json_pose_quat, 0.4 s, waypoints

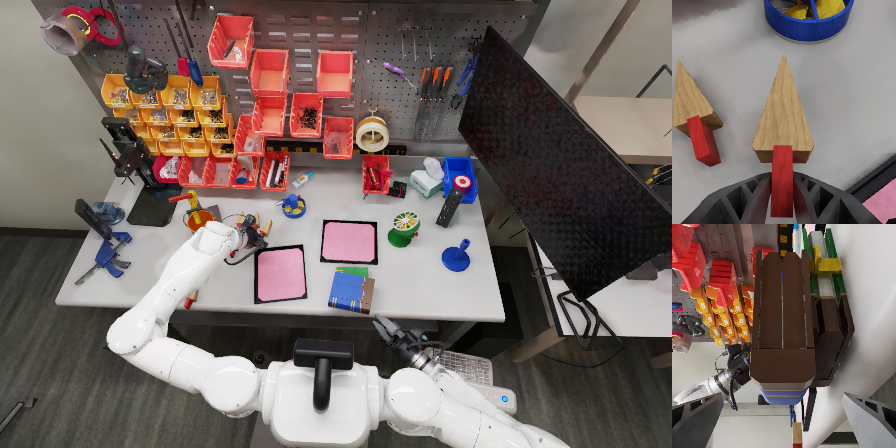R 256 -145 54, 68 73 0, -1 0 -100, 65. L 542 288 65, 55 -22 -81, -39 -92 0, 10. Camera -113 -34 1198, 54 3 -84, 7 -100 1
{"right": {"position": [0.256, -0.145, 0.054], "rotation": [0.658, -0.657, 0.263, -0.258], "gripper": 0.065}, "left": {"position": [0.542, 0.288, 0.065], "rotation": [0.059, 0.932, -0.187, 0.305], "gripper": 0.010}}

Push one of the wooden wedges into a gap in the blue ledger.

{"right": {"rotation": [0.658, -0.657, 0.262, -0.258], "gripper": 0.066}, "left": {"position": [0.488, 0.334, 0.078], "rotation": [0.127, 0.867, -0.383, 0.292], "gripper": 0.000}}
